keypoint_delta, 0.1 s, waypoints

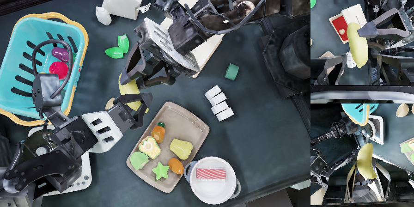R -42 441 118, -76 54 -36, 61 79 -10, 27. L -31 439 77, 58 54 61, 59 -80 15, 55. Camera 707, 0 99 17, 100 0 0

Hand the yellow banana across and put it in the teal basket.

R500500501517521495484478500 L506500505496503501503497501
